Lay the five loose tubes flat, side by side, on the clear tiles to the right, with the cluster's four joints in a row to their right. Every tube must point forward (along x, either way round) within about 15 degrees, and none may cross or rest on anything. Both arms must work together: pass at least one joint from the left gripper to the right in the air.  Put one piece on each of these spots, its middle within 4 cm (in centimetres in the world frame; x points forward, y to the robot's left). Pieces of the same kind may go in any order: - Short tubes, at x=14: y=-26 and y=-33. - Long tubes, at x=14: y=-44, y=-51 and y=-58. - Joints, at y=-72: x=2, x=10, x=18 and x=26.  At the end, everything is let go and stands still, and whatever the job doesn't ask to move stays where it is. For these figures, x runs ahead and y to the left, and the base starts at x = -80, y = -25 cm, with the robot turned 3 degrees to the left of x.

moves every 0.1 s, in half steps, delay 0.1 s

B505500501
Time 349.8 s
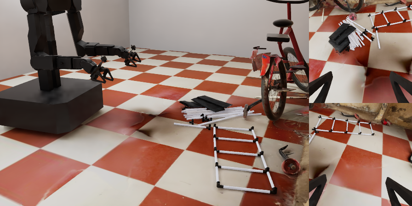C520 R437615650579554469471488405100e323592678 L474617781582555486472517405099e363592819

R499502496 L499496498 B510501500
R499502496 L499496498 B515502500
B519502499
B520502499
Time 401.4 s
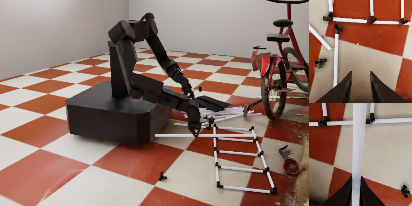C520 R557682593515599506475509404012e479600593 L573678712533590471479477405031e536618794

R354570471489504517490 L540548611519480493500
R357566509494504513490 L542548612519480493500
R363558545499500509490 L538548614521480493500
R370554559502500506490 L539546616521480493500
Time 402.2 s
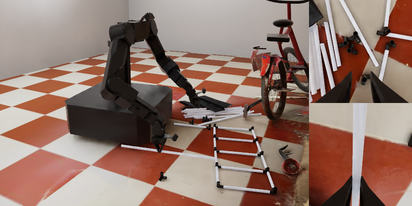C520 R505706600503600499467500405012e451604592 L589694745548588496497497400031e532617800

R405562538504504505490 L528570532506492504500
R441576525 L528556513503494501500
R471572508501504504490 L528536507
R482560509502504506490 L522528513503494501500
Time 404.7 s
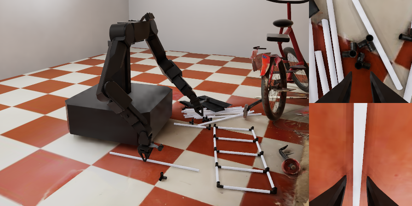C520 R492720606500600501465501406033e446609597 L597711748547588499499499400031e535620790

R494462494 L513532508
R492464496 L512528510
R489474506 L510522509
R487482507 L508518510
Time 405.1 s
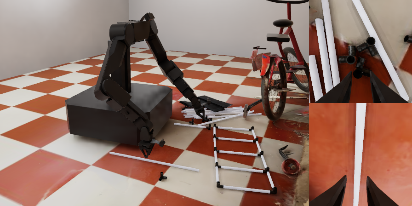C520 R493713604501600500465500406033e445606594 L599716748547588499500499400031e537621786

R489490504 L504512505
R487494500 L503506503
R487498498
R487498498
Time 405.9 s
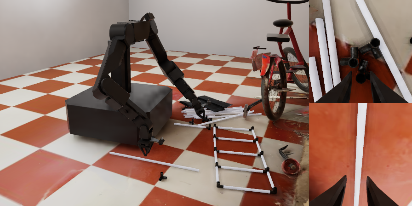C520 R492712605500600501465501406033e443605594 L600717749547588500500500400031e537621785

hold
hold
hold
hold
R515480501 L498502501500502500469
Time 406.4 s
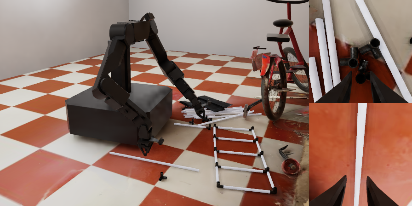C520 R492712605500600501465501406033e443604593 L600717749547588500500500400031e537621785

R531458504 L498502501500502500469
R566420506 L499502503500500500482
R588394509500498494500 L501502502500500500486
R619378519501486478500 L499476503500500500486
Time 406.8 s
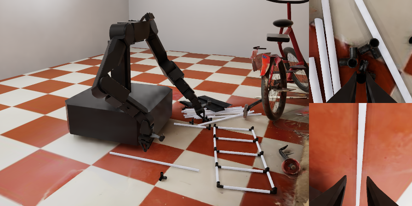C520 R496700606495600501463499407033e443600590 L600717748547588500500500400015e537621786

R622378531503474467500 L498452501500500500486
R595404545502462459500 L495410474491508499490
R578426551502454453500 L482392462487510500490
R562442554505454454500 L467398420479518501490
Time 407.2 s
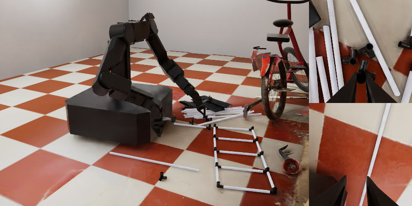C520 R516680614522597506487509401033e444594586 L599703746545589498501498400015e538618791

R557446552503454454500 L457416386472522504490
R552448551503454456500 L446434366467524508490
R550450552504454456500 L442444366467524508490
R550454550502454457500 L442448366469524507490
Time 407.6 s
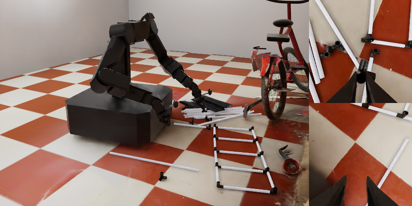C520 R526670625549584522524511403033e444590584 L593688725541588476488479403015e537617795

R557450548501456455500 L438446361467524510490
R560448544503456454500 L440444362467524510490
R557454546504456456500 L446440366467524508490
R559460541499458456500 L452438366467522508490
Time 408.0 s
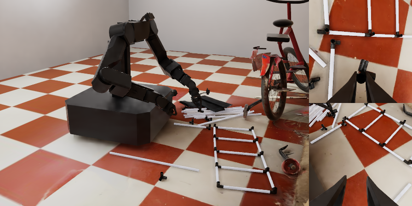C520 R536657637564563544557501418033e447590583 L582679700529582451476457413015e537620789

R562462544501458455500 L451438369469522507490
R579488565503466467500 L452440371469522507490
R595518575500478477500 L451440375469520507490
R585534572502488487500 L462454401476516504490
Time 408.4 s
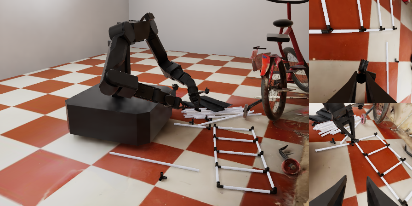C520 R550652648565546560573484433033e456594586 L573667675517570431468438429015e538622779

R563540556 L469468426482512504490
R535532519 L486490467492506503490
R518518498 L495506493
R511508494 L499510503
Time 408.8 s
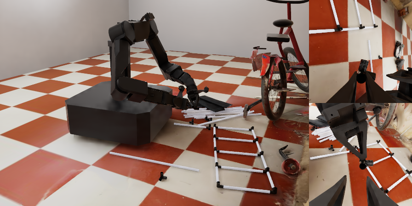C520 R557657656565544563574485434033e465603591 L569661665512564424465431436015e538624773

R509506497 L499508503
R509504497 L496508501
R509504497 L499508503
R508502497 L498506501
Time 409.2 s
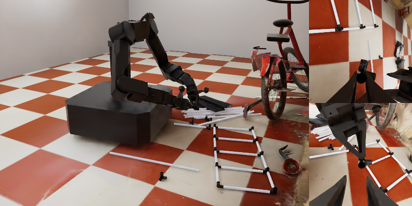C520 R557657656565544562574484434033e465602591 L569662665512564424465431436015e538624773

R504504499 L498504501
R501504502
hold
hold
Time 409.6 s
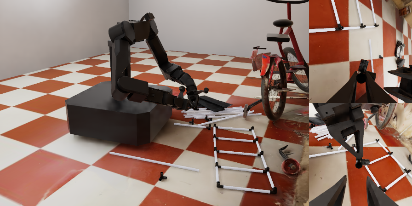C520 R558657655565545562574484434033e467603592 L569662665511565425465432436015e538624773

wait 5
R516510515501500502500
R535518532504500505500
R543520542505498502500
R539522539
R520520514
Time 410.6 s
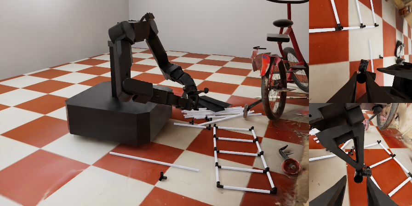C520 R565660662564544563575486435033e472606595 L569662665511565425465432436015e538624773

R504514501
R498506494
R500504494
R498504494
R498502494
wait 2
R497502492
R497500486
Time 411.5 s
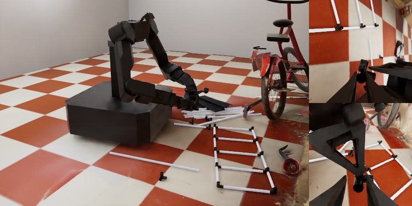C520 R566661663563544563575486435033e474607597 L569662665511565425465432436015e538624773

R498502488
R501500491
R501500497
hold
